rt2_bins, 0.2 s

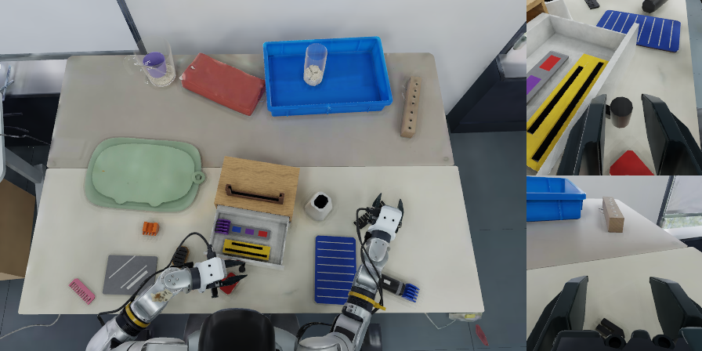R 380 -363 61, 92 -34 -18, -34 -94 7, 45. L 188 15 98, 23 -89 -40, -97 -25 -1, 24. Camera 56 -44 1085, 35 1 -94, 1 -100 -1

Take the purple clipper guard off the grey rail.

0 123 143 139 127 136 144 116 128 142 141 126 128 131 157
